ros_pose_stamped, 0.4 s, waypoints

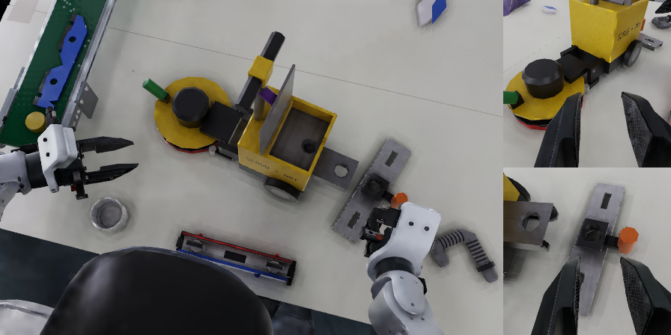R 250 -194 86, 78 5 -62, -4 -99 -13, 28. L 240 183 125, 48 -84 -27, -87 -50 1, 30. Camera 83 -36 761, 27 7 -96, 24 -97 0
right_pose: {position: {x: 0.2503, y: -0.1943, z: 0.0864}, orientation: {x: -0.900, y: 0.045, z: -0.431, w: 0.050}}
right_gripper: {position: 0.0283}
left_pose: {position: {x: 0.2401, y: 0.1832, z: 0.1248}, orientation: {x: 0.691, y: -0.395, z: 0.521, w: 0.309}}
left_gripper: {position: 0.0296}

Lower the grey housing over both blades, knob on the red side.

right_pose: {position: {x: 0.2660, y: -0.2147, z: 0.0684}, orientation: {x: -0.922, y: 0.162, z: -0.347, w: -0.065}}
right_gripper: {position: 0.0294}
left_pose: {position: {x: 0.2415, y: 0.1852, z: 0.1277}, orientation: {x: 0.688, y: -0.398, z: 0.524, w: 0.306}}
left_gripper: {position: 0.0302}
